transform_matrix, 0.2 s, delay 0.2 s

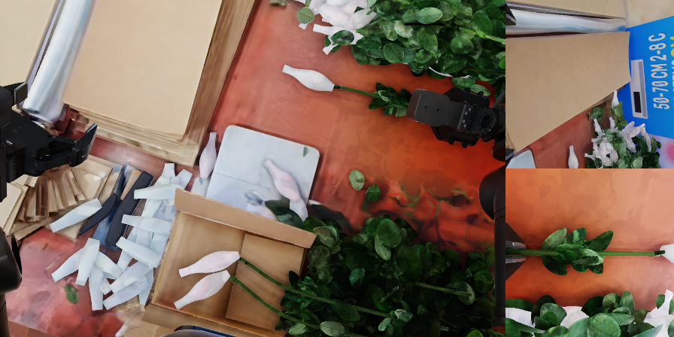R 573 -207 26, 32 35 -88, 94 1 34, 6. L 358 330 245, 79 -21 -57, -26 -97 -1, 107. Camera 191 16 1002, 19 5 -98, 27 -96 0
right matrix: -0.124 0.939 0.320 0.573 0.938 0.006 0.347 -0.207 0.324 0.343 -0.882 0.026; gripper: 0.006
left matrix: 0.548 -0.261 0.795 0.358 -0.154 -0.965 -0.210 0.330 0.822 -0.007 -0.569 0.245; gripper: 0.107

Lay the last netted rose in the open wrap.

right matrix: -0.124 0.940 0.318 0.571 0.937 0.005 0.349 -0.208 0.326 0.341 -0.882 0.055; gripper: 0.004
